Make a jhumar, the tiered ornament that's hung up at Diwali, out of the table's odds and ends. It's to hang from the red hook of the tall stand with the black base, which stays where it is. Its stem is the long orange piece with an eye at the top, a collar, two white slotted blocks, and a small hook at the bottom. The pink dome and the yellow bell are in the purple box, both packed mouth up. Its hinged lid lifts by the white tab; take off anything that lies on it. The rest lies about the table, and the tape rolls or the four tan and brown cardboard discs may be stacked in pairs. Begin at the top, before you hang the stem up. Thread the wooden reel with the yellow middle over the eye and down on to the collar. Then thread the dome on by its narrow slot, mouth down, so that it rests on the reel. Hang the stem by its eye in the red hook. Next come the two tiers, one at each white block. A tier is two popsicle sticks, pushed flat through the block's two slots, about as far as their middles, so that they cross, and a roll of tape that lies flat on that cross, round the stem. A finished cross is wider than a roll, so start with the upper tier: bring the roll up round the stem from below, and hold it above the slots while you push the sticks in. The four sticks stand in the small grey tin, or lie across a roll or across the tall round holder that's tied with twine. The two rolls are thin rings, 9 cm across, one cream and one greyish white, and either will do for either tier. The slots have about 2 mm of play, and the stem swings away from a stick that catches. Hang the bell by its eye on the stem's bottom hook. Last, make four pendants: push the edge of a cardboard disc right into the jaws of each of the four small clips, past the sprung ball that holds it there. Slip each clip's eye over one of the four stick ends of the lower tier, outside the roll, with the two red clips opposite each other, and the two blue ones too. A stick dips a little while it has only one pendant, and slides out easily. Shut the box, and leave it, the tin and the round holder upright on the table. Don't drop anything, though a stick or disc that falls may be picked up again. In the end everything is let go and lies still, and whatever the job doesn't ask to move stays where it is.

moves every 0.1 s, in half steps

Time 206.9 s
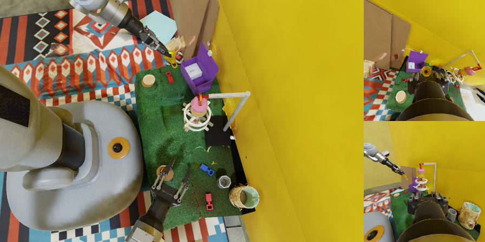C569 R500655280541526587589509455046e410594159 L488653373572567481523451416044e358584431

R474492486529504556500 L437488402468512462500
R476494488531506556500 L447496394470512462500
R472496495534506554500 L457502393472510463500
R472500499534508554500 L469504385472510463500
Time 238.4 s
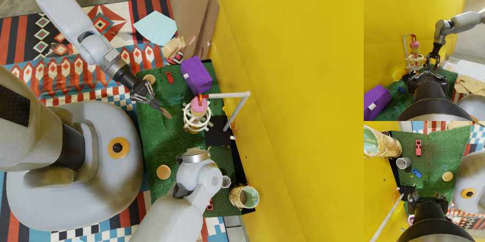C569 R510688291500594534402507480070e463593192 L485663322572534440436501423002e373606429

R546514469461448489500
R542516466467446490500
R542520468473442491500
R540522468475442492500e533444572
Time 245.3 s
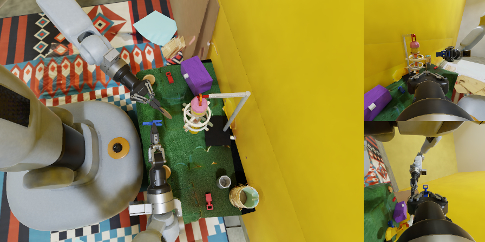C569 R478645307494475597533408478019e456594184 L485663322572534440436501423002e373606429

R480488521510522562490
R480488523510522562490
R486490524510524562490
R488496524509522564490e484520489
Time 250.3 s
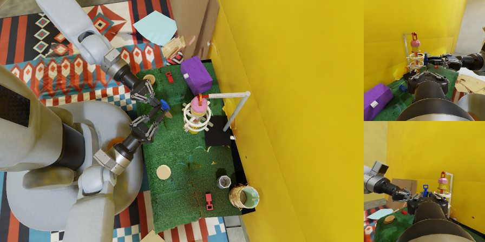C569 R486652324564494577576495436019e452615187 L485665323573536441437501423002e373605429

R501538492503500517490 L499496496
R502538490505500519490e481514491 L499494496
R501536492503500517490e478516488 L499494496
R500534490503502517490 L499494494
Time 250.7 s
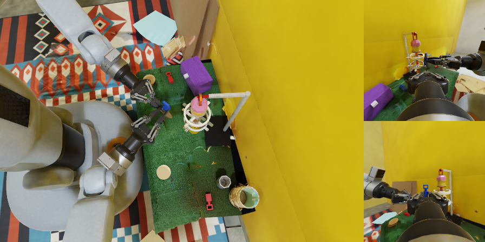C569 R487652323564495577577507436019e450616185 L485665323573536441437501423002e372605429

R497534491498502510490 L499494494
R495532493493500503490 L499494494
R493530495487500496490 L499494494
R492528497481500491490e485512493 L499494494
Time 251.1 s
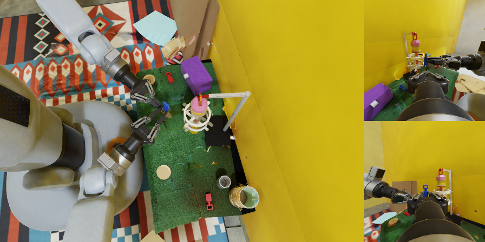C569 R487653323564495577577503436019e449617185 L485665323573536441437501423002e373605429

R493522495487502496490e481512491 L499494494
R495514493495502503490 L499494494
R495516493497502506490 L499494496
R495520495495500503490 L498496498
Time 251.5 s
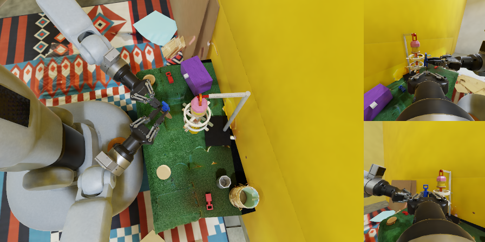C569 R487652323565495576576501435019e447618184 L485664322573535441437501423002e373606429

R496520497
R496518497 L496506499
R500512498 L495516503
R500512498 L495516503
R500510498 L495516503
R500510498 L495516503
R500510498 L495516503
R500510498 L495516503
R500510498 L495516503
R500510498 L495516503
R500510498 L495516503
R500510498 L495516503
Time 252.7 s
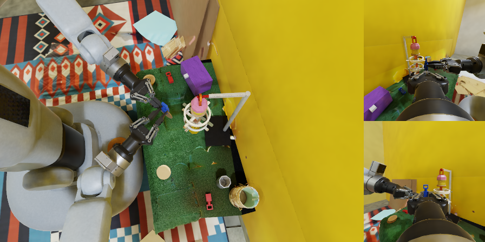C569 R486653322564497576576501436019e447618184 L486662322573533440436502423002e373606429

R500510498498500502522 L495516503
R500510498498500502522 L495516503
R500508498498500502517 L497518508
R500504498500502500505 L503518517
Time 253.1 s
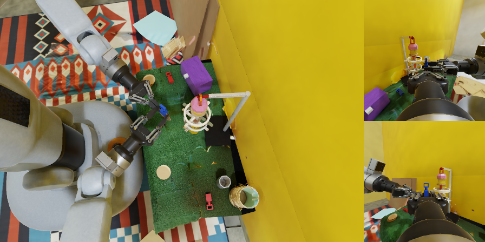C569 R486655322565498576576501435040e447618184 L485661320572533439435501424002e373606429

L503516517
L504512513
L503508509
L501504506
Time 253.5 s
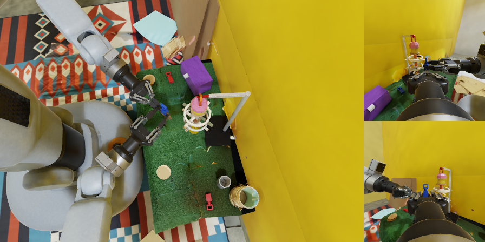C569 R486655322565498576576501435040e446618184 L485663321572534440436501423002e373606429

L499502504
R490498486
R478500474
R471506465
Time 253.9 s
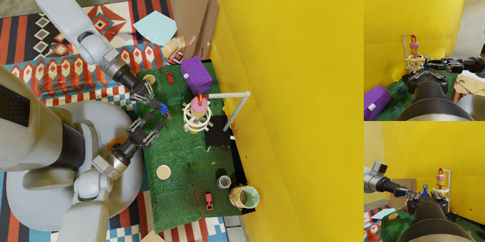C569 R483655319565497576576500435040e445617182 L485663321572534440436501423002e373606429

R471506465
R483504479
R493504491e484500487
Re489502492
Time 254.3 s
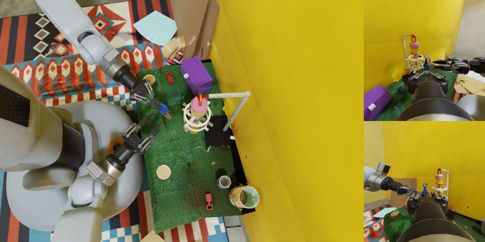C569 R480655315565498576576501435040e441616179 L485663321572534440436501423002e373606429

hold
hold
hold
R499500494488490500533 L511500520500504500499
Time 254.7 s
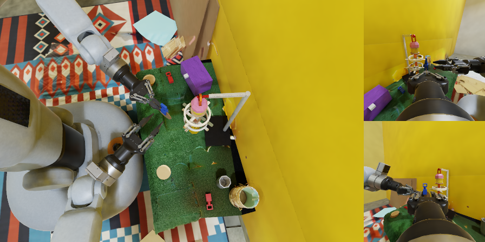C569 R480656315564499577577500436045e440614177 L485663322572534439435500424002e373605429

R500500486476482498533 L522500540500508500499
R507496469465476492522 L546496577502512498499
R506498463455466492506 L559494595502516498499
R512502455449464491500 L582506603503518496499
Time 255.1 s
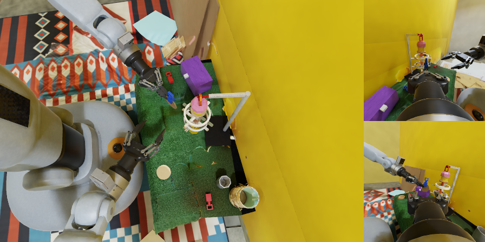C569 R478659310545523586589482458072e434598168 L492664335563535431426499433002e374603430

R515500456451466488500 L590518592503522496499
R517504458451466488500e459458477 L602532570503522496499
R517512458451464490500e478476488 L608542557503524496499e597580464
R519516461451464488500 L605552526500524498499e614588446
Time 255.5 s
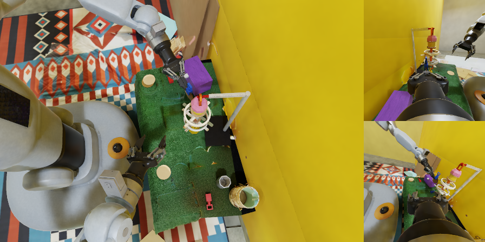C569 R478664301522553582595468495072e428589163 L509671345548535419414501449002e390614424

R521524459451466488500 L608558510498520500499
R518528463451464490500 L594564481500518500499
R516534464451464490500 L589566466502516498499
R516538466451464490500 L554556454502514500499
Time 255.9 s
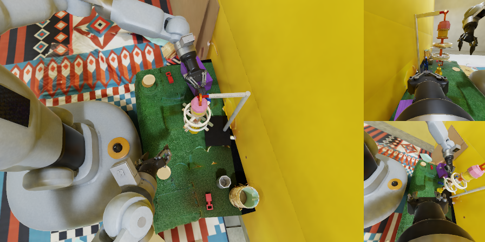C569 R479673292507580560589467533072e437587168 L526684338535534413407501463002e413626411

R512544465451462492500 L532542455502508502499
R510554463451462492500e578506556 L505522468
R508560463451464492500e579508564 L492506476e493514495
R504568466450464496500 L490498488e488512500
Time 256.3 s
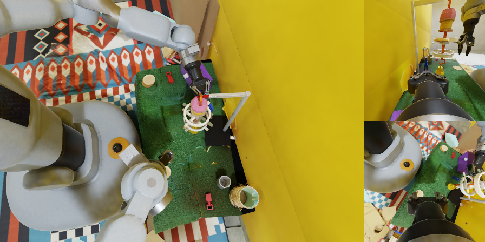C569 R480685283500596527573481566072e452587179 L527688333533535412406501465002e418629405

R502576464448462495500 L497494495
R505562470460470495500 L502494500
R500548478470478497500
R502526486484490497500e521510530
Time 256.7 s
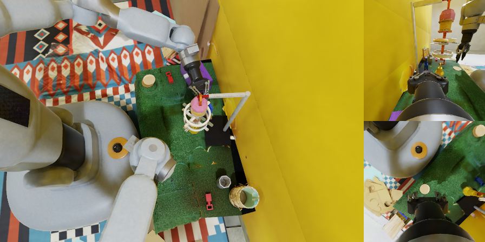C569 R481696277500600501558499581072e465587193 L527688332533535412406501465002e418630405

R498508498e505510509
hold
hold
hold
L497498493
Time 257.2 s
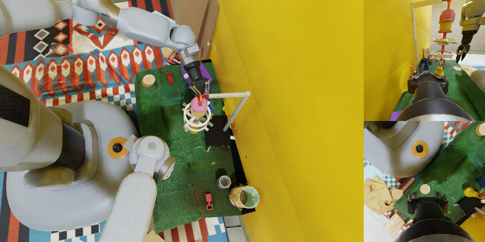C569 R481697277500600501558499582072e466588194 L527688332533535412406501465002e417630405

L492498488
L490500488
L489502490
L493500495
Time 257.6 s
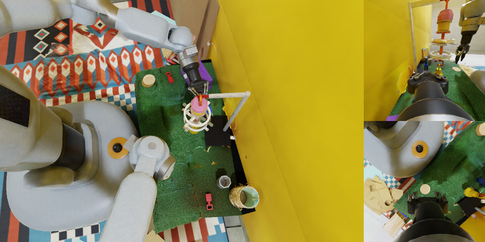C569 R480697277500600500558499582072e466588194 L525687330533535412406501465002e416630406

L494502499
L493502505
L490502509
L492502509
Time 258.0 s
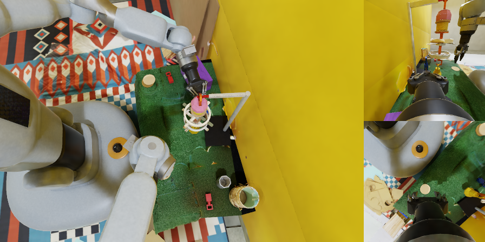C569 R480697277500600500558499582072e466588194 L524688331533535412406501465002e415630407

L495500505
L496498501498494500499
L498498500498488500499
L494502497498486500499
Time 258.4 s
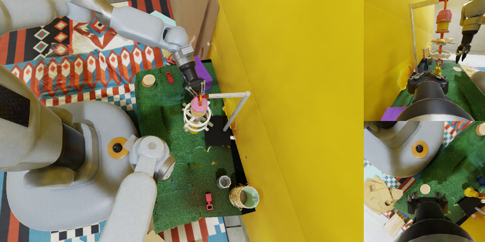C569 R481697277500600500558499582072e466588194 L524688332538535414409501460002e411630409

L493498493498484500499
L491498492498482500499
L491498492498482500499
L491498492500482502499
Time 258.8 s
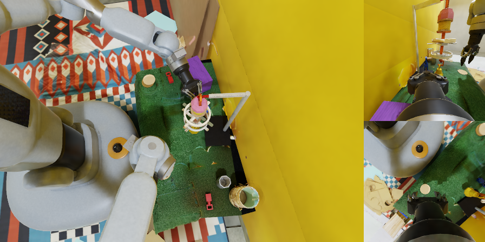C569 R481697277500600500558499582072e466588194 L524688332550534421415501447002e403631413

L491498492500482500499
L491496490498482500499e463512506
L489500490498482502499e465514502
L491498490498482500499
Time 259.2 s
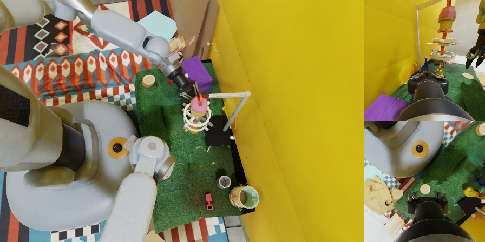C569 R481697277500600500558499582072e466588194 L523688332561534429424501435002e396632414

L492498488500482500499
L490498486500486500499
L489496484498488500499
L493498491498494500499
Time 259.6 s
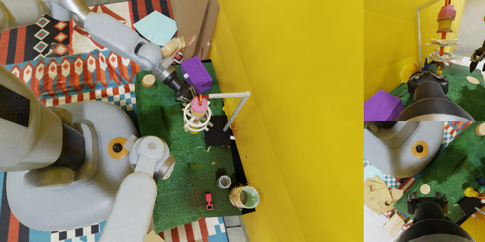C569 R481697277500600500558499582072e466588194 L522687330568534435431501427002e392633415

L492498488498496500499
L495498491500494500499
L492500488
L495500495
